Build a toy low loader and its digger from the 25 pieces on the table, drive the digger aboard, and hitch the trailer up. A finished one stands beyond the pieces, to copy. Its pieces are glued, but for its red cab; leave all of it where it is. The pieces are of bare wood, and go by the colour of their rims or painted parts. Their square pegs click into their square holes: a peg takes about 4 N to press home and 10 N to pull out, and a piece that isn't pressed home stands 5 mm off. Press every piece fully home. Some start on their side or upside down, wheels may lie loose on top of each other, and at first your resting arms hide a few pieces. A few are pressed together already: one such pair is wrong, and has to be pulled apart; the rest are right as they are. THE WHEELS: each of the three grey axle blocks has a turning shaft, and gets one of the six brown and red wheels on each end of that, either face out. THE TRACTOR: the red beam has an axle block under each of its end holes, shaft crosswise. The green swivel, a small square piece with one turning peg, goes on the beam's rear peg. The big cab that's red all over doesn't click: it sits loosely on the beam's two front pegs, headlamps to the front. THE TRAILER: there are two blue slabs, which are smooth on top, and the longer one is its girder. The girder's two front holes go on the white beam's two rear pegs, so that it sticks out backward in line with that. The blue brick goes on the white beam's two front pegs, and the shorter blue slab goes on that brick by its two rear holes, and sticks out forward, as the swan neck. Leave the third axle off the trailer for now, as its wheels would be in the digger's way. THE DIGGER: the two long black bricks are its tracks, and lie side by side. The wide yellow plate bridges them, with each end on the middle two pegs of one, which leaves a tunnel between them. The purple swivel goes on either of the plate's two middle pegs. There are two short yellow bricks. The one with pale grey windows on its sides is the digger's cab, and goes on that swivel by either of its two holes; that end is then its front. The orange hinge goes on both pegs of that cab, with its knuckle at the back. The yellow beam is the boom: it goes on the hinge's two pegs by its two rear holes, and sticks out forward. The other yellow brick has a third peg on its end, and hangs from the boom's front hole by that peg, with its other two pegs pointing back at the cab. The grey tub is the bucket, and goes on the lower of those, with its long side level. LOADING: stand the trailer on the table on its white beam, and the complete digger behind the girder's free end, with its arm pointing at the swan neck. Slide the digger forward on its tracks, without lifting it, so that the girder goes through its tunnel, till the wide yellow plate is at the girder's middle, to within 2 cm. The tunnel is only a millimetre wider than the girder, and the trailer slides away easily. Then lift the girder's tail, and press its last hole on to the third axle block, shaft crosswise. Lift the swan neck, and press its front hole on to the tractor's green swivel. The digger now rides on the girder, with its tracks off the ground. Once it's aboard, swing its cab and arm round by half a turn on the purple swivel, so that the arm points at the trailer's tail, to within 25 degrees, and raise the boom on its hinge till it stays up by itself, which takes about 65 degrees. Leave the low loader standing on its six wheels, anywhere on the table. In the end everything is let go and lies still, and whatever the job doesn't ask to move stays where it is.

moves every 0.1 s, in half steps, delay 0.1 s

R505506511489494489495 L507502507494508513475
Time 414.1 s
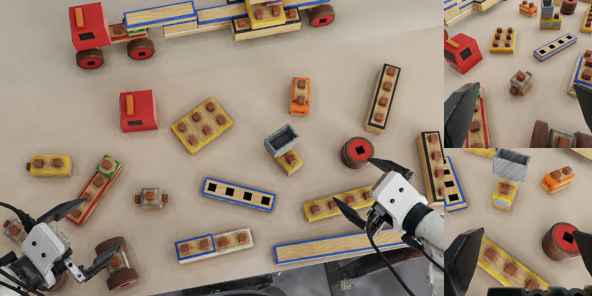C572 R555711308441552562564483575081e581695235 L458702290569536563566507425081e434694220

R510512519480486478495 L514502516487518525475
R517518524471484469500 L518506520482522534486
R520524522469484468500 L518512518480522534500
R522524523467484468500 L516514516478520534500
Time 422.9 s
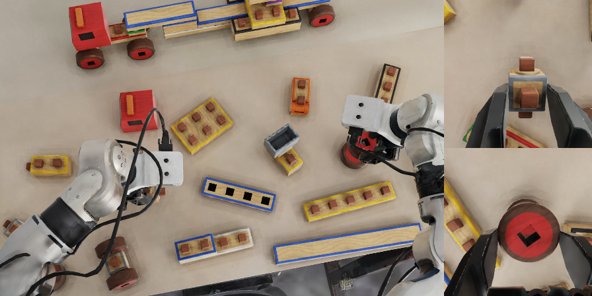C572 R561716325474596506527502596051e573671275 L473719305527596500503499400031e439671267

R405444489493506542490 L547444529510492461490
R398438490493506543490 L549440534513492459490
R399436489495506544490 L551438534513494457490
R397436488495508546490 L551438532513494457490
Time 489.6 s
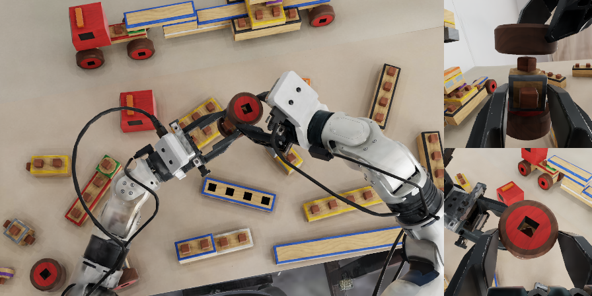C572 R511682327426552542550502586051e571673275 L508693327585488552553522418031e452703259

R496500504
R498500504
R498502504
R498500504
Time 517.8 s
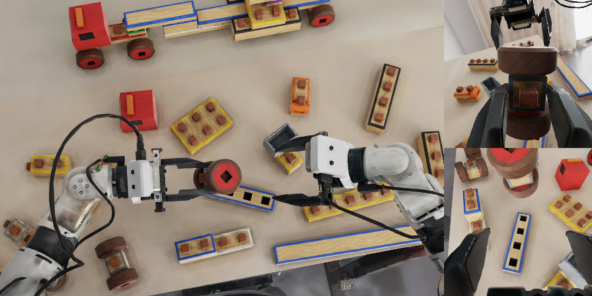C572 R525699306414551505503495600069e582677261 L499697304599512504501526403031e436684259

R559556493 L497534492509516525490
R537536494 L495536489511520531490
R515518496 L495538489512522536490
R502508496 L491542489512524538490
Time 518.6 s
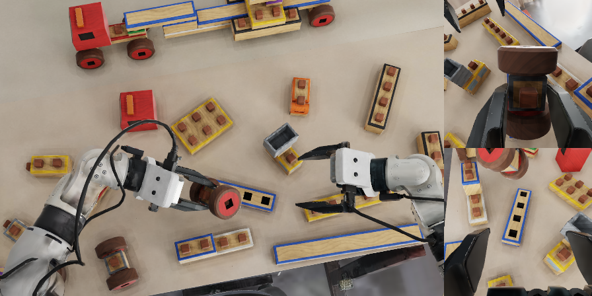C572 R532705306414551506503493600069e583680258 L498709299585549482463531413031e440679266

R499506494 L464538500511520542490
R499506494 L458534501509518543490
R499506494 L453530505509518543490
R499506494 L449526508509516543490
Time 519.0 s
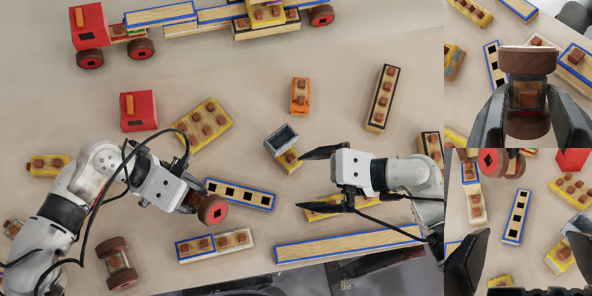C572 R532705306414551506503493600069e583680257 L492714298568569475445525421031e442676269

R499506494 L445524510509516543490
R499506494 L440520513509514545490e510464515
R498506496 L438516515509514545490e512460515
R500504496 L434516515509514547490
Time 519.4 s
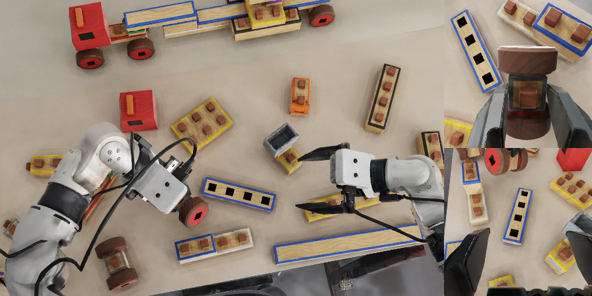C572 R532706306414551506503493600069e583680257 L483716300545585474431515429031e443672271

R500504498 L432520512507512545490
L451514510505506531490
L456514513505504527490
L460514514505504527490e511478507
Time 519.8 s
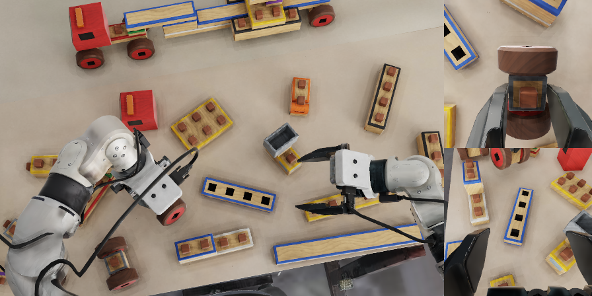C572 R532706306414551506503494600069e583680257 L475719301527593474425503434031e445668273

L464512514505504523490e511474507
L473516507504500515490
L481520504501498508490
L487518507501498506490
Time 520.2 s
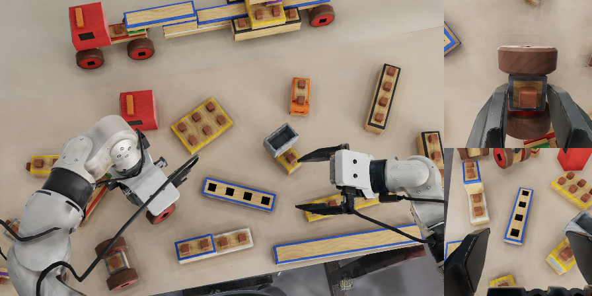C572 R532706306414551506503494600069e583680257 L472722302517595475423497437031e447666274

L485518506501498506490
L485516508504496504490
L487514509504496504490e506492503
L489512509502496504490e507490505
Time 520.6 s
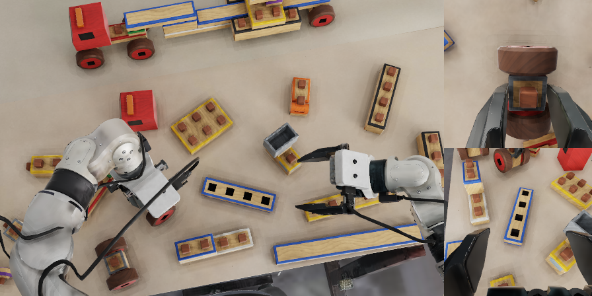C572 R532706306414551506503494600069e583680257 L471725302516595475422497438031e447667274

L489510507
L489506507
L487504505502496504490
L485504504502496504490
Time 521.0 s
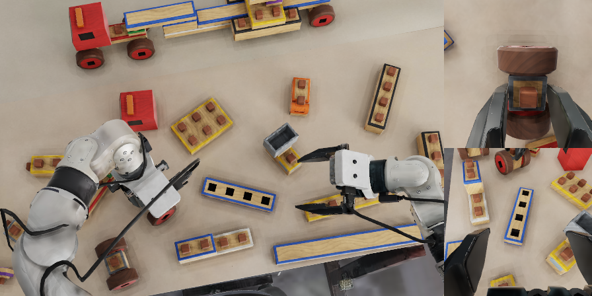C572 R532706305414551506503494600069e583680257 L472725302517595475422497438031e448666275

L485504504502496504490
L485504504501496506490
L485504504501496506490
L485504506501496506490
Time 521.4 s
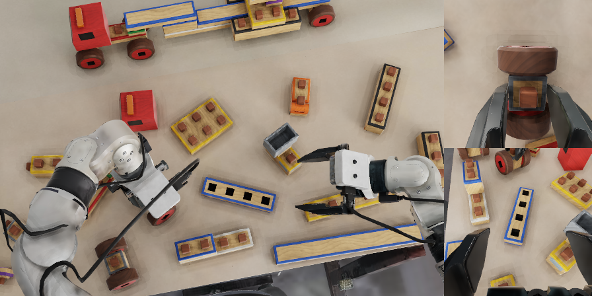C572 R532706305414551506503494600069e583680257 L472725302517595475422497438031e448666275

L485504506501496506490
L485504504501496506490
L485504504501496506490
L487504505502496504490
L485504506502496504490
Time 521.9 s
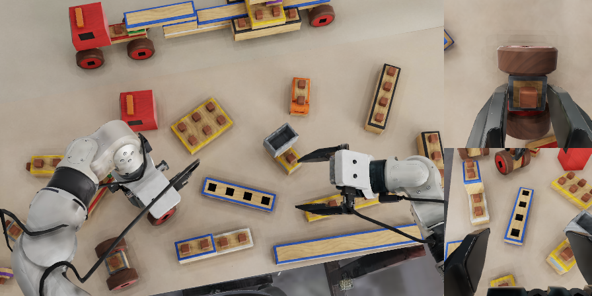C572 R532706305414551506503494600069e583680257 L472725302517595475422497437031e448666275

L485504504500496504490
L494502503500498502490
L500500500500500500490
L500500500500498500518
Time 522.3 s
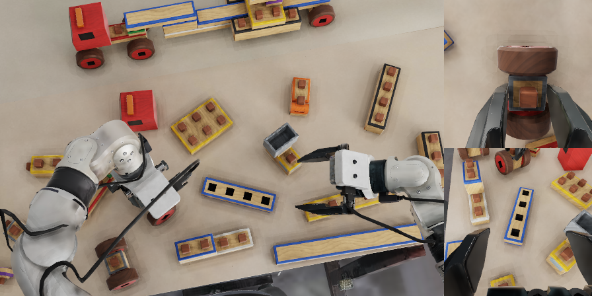C572 R532706305414551506503494600069e583680257 L472725302517595475422498438031e448666275

L500500502500498500518
L496500504502496502515
L493500507
L491500507
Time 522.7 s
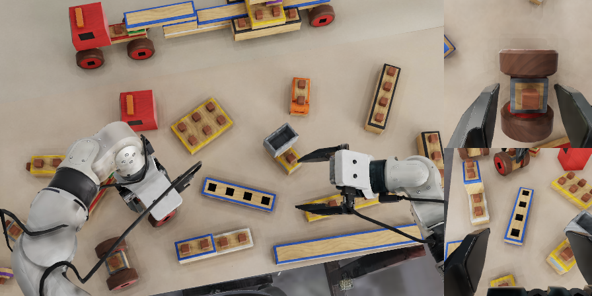C572 R532706305414551506503494600069e583680257 L473726301518595474421498439047e448666274

L489500509
L489498509
L487490511
L487482511
L486462515
L486448517
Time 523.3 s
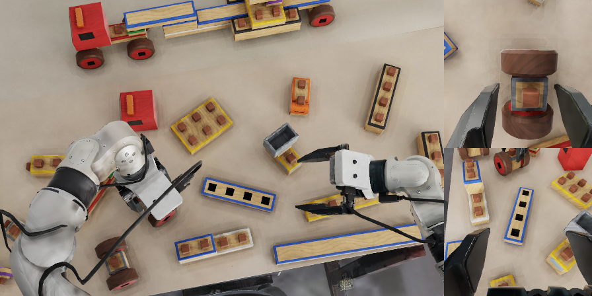C572 R532706305414551506503494600069e583680257 L473723301517595475421498438047e448665274

L488460513
L489480511
L491492509e504488500
L493494509e506490503
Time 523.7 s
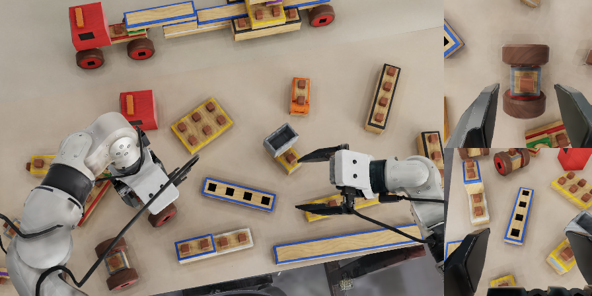C572 R532706305414551506503494600069e583680257 L472718302517595474421498439047e447662274

L491496507
L491500507
L491498507
L491498509
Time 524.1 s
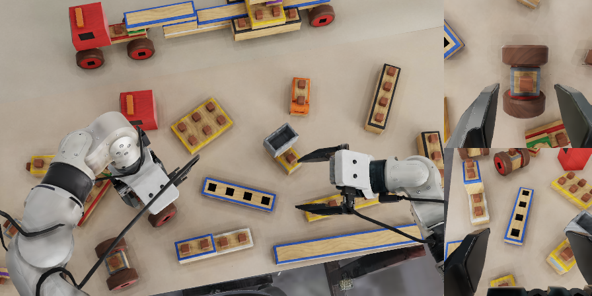C572 R532706305414551506503494600069e583680257 L472718302517595474421498439047e447660273

L491498509
L491496509
L491496509
L491498509
L491498509
L466466502506492505508
L440434495507490507508
L423442487509488511500
L421470483507488511500
L417486483507488513500
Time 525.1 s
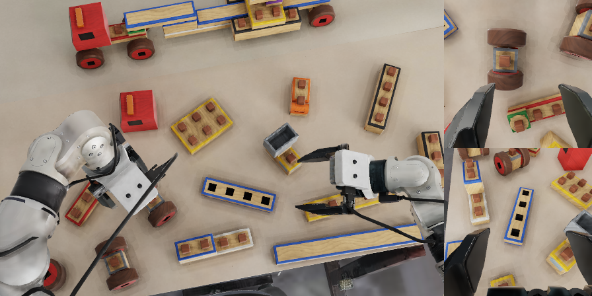C572 R532706305414551506503494600069e583680257 L462709300516597480426499433055e441655268

L413492484509488513500e474478463
L411494486509488513500e478478463
L409500484509486513500
L407506481507484513500
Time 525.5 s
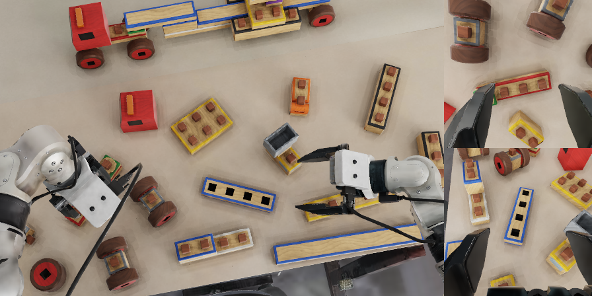C572 R532706305414551506503494600069e583680257 L447708297512598486430498429055e436653261

L407504483509484513500
L409504486509486513500
L407514483508486515500
L409522484508486515500
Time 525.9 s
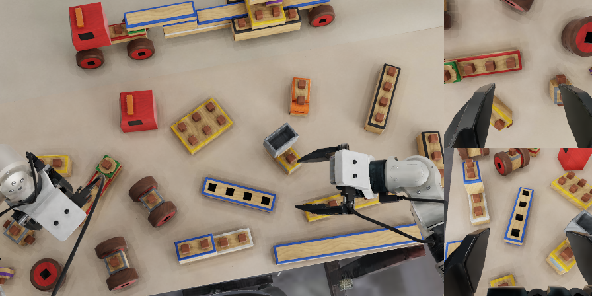C572 R532706305414551506503494600069e583680257 L433709293507599492436499423055e433654255

L413524482509486513500
L435516489505490511500
L449518492503492508500
L457524493503492508500
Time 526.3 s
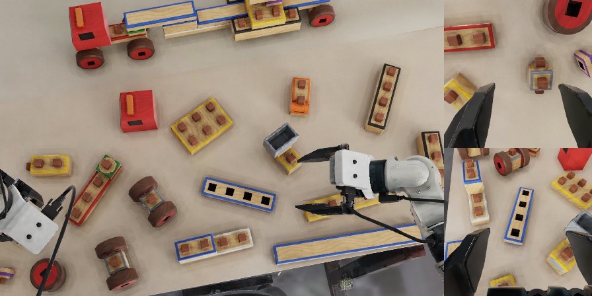C572 R532706305414551506503494600069e583680257 L423712291504600496439499421055e431655253

L457526491503492508500
L462520494503492508500
L464516494501492506500
L468512494501492506500
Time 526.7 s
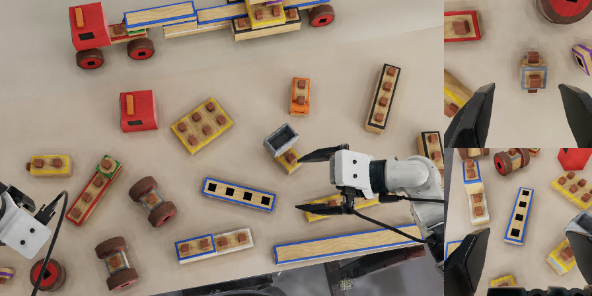C572 R532706305414551506503494600069e583680257 L419717290502600497441499419055e431657253

L470510495501494506500
L472510495501494506500
L471512493501494506500
L472510495501494506500
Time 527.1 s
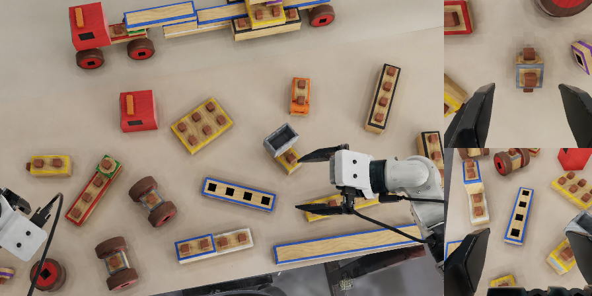C572 R532706305414551506503494600069e583680257 L417719290501600499442500418055e431658253

L476506495499494506500
L478502496499494506500
L482500496499496506500
L483500494499496506500
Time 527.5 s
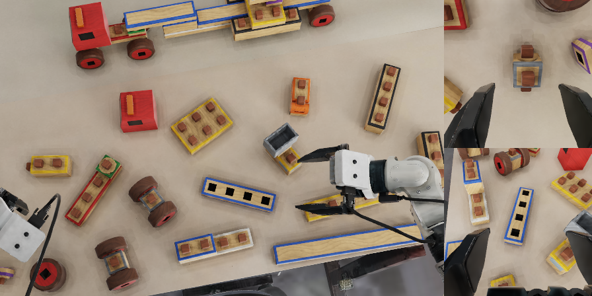C572 R532706305414551506503494600069e583680257 L416720290501600499442500418055e431659254

L483500494497496506500
L484500496500496504500
L484498496500494504500
L485498494500494504500
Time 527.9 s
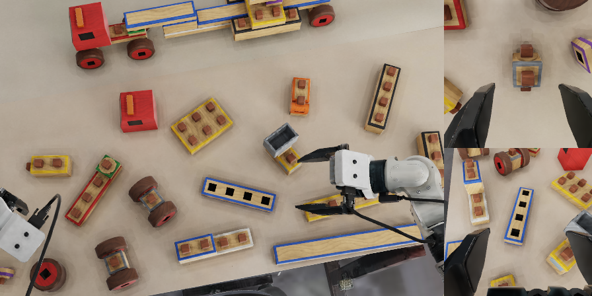C572 R532706305414551506503494600069e583680257 L416720290500600499442499419055e431659254

L485500494500494504500
L486500496500496504500
L484500496500496504500
L484500496500494504500
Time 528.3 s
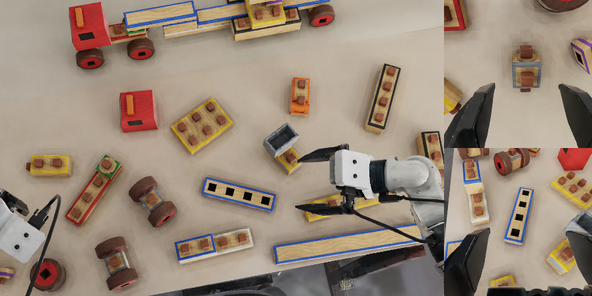C572 R532706305414551506503494600069e583680257 L416720290501600499442500418055e431659254

L484498496499494506500
L485500494497494506500
L485500494498496504500
L484500496500496504500
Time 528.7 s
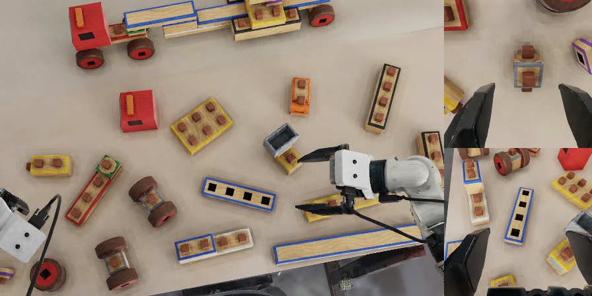C572 R532706305414551506503494600069e583680257 L416720290501600499442500418055e431659253

L484498496500496504500
L485500494500494504500
L485512494500494504500
L485524494500496504500
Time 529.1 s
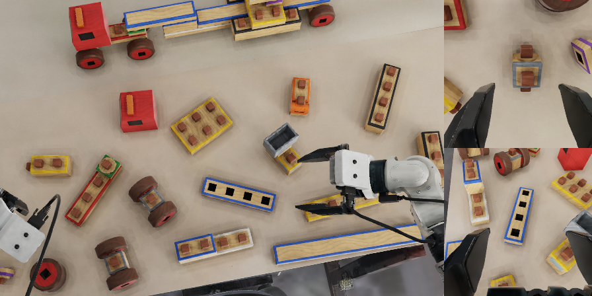C572 R532706305414551506503494600069e583680257 L416720290501600499442500418055e431659254

L483528494499496506500
L484518496499496506500
L484514496500496504500
L484514496
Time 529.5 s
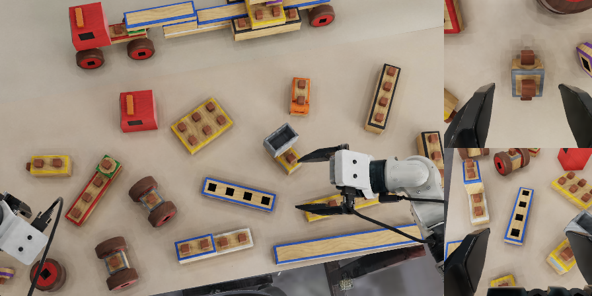C572 R532706305414551506503494600069e583680257 L417724290502600500442501418055e431660254

L482516496499496506500
L480514496499496506500
L483516494499496506500
L481514494499494506500
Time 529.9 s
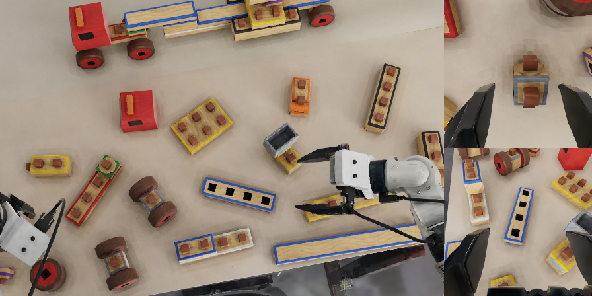C572 R532706305414551506503494600069e583680257 L417727290502600499442501419055e431661255

L480508496499494506500
L481504494497496506500
L481500494499496506500
L481500494499496506500
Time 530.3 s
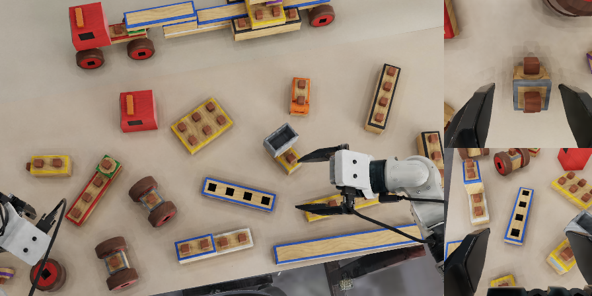C572 R532706305414551506503494600069e583680257 L417728290502600500442501418055e431662255

L481500494499496506500
L482500496497496506500
L482498496497496506500
L481498494499494506500
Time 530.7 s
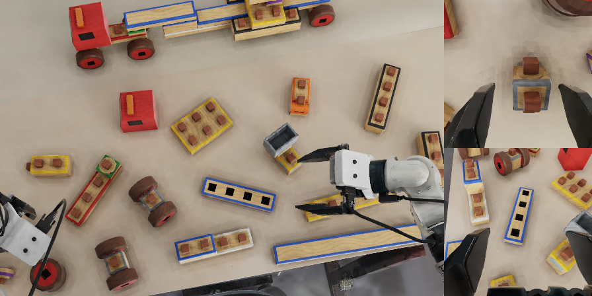C572 R532706305414551506503494600069e583680257 L417728290502600500442501419055e431662255

L483500494500494504500
L483500494500496504500
L482500496499496506500
L483498494499496506500
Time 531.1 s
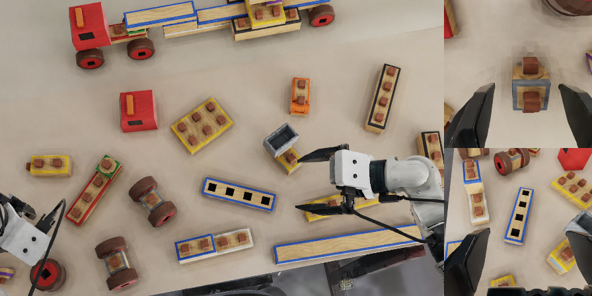C572 R532706305414551506503494600069e583680257 L417728290502600500442501418055e431662255

L481500494497496506500
L481498494497496506500
L479498494499494506500
L479500492500494504500
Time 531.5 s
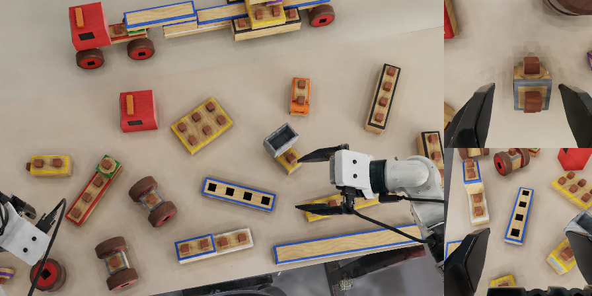C572 R532706305414551506503494600069e583680257 L417728290502600500442501419055e431662255

L475502491500494504500
L477506493499494506500
L479510494499494506500
L481512494499496506500
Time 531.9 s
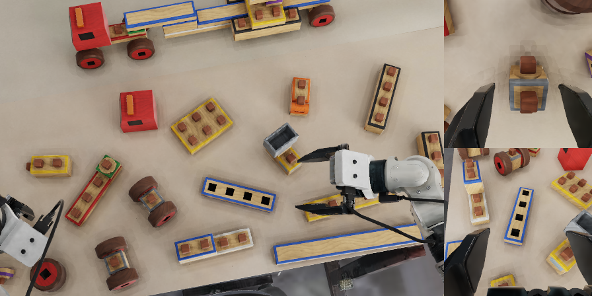C572 R532706305414551506503494600069e583680257 L416729290503600500443502418055e431663256

L481514494497496506500
L478510496499496506500
L479508494499496506500
L479504494499496508460
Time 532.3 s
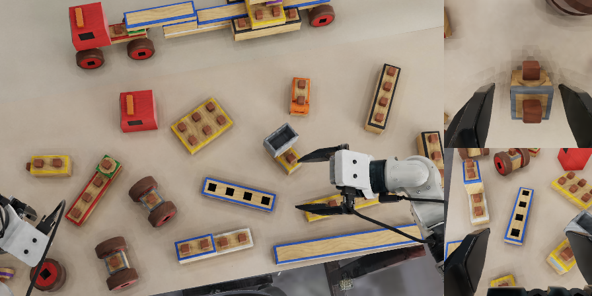C572 R532706305414551506503494600069e583680257 L416731290503600500442502418055e431664256

L479502494497496508460
L481500494497496506460
L479500492497494506470
L481500492499494506470
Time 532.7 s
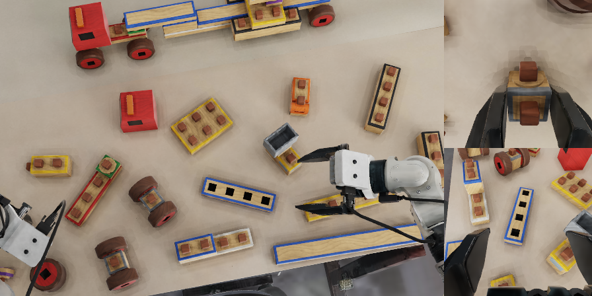C572 R532706305414551506503494600069e583680257 L416731290502600500442501418031e431664256

L481500492499494506470
L481492492497496506490
L481484492497496506490
L481458494497496506490
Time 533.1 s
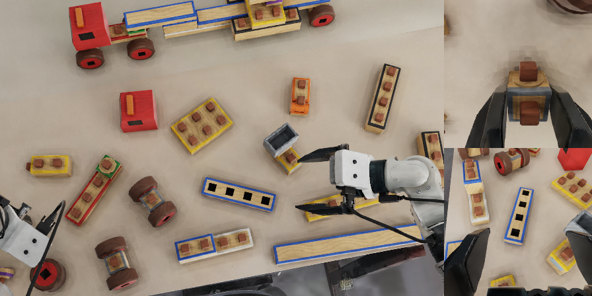C572 R532706305414551506503494600069e583680257 L416730290503600500442502418031e431663256

L483438494499496506490
L485456492498496504490
L487484488496496504490
L485500488496496504490
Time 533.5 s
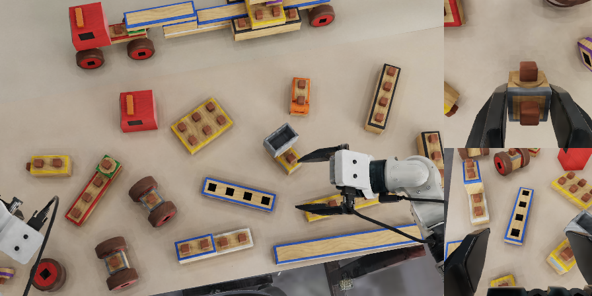C572 R532706305414551506503494600069e583680257 L416723290503600501442502418031e431660254

L483500490497494506490
L483500492497494506490
L483500492497494506490
L483498494497494506490
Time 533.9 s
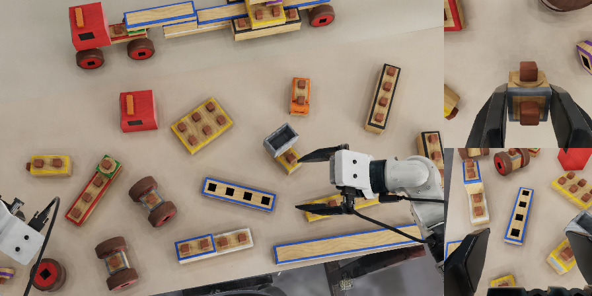C572 R532706305414551506503494600069e583680257 L416723290503600500442502418031e431660254

L483498494499496506490
L483498494499496506490
L483500492497496506490
L481500494497494506490
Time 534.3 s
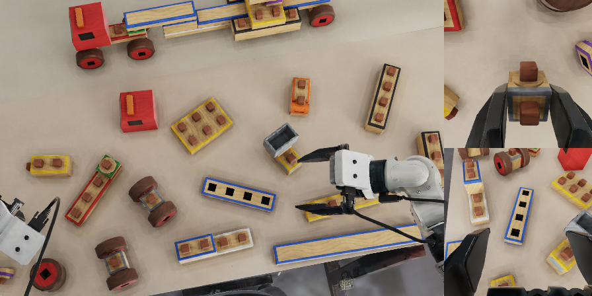C572 R532706305414551506503494600069e583680257 L416723290502600500442501418031e431660254

L481500494497494506490
L483500494500494504490
L483500492498496504490
L483502490498496504490
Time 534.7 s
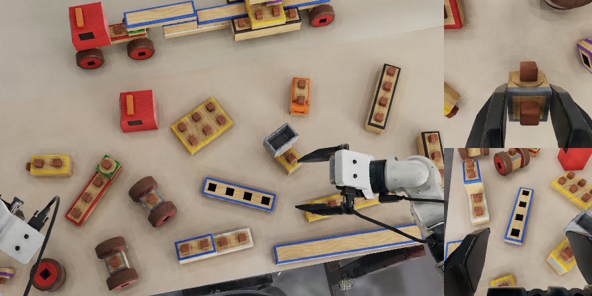C572 R532706305414551506503494600069e583680257 L416723290502600500442502418031e431660254

L481500492497494506490
L483500492499494506490
L483500492497494506490
L483500492497494506490
